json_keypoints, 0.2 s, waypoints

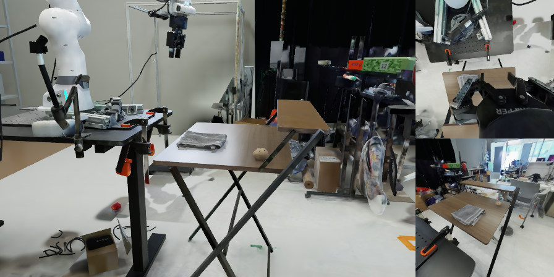R 391 153 327, -15 -1 -99, 5 100 -2, 70. Camera 818 -1180 328, -20 95 -25, 98 21 0
{"arm": {"points": [408.5, 154.3, 445.6, 388.7, 108.1, 327.8, 393.4, 197.4, 325.9]}}

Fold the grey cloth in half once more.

{"arm": {"points": [470.9, 152.3, 386.0, 455.9, 95.5, 273.3, 459.3, 178.7, 262.2]}}
